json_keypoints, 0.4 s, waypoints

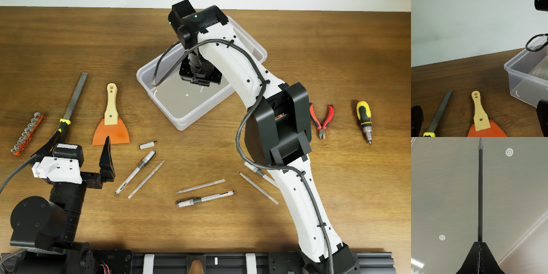R 458 -2 62, 13 -3 -99, -21 -98 1, 2. L 241 237 192, 99 -5 -9, -6 -99 -11, 93. Camera 39 -1 747, 36 -1 -93, 1 -100 1
{"right": {"points": [442.3, 1.6, 181.0, 460.3, 8.4, 62.0, 455.6, -13.2, 62.2]}, "left": {"points": [121.7, 243.8, 203.5, 237.4, 181.2, 186.2, 244.7, 293.3, 198.8]}}

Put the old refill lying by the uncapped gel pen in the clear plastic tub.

{"right": {"points": [442.5, 1.6, 181.9, 462.5, 15.3, 63.0, 454.8, -20.3, 63.2]}, "left": {"points": [121.7, 243.8, 203.6, 237.4, 181.2, 186.3, 244.7, 293.3, 198.9]}}
